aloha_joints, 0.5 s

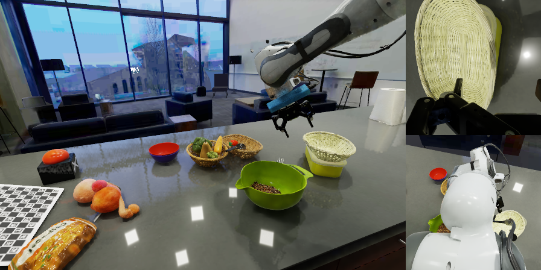R joints 8 21 -1 -98 -20 98 49, 562 -12 145, -29 -40 -87, 51 70 -50, 87. Camera 3 588 416, 89 -31 -35, -34 -94 -4
[0.145, 0.363, -0.009, -1.714, -0.349, 1.702, 0.861, 1.00]

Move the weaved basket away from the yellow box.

[0.135, 0.356, -0.026, -1.809, -0.361, 1.789, 0.869, 0.58]
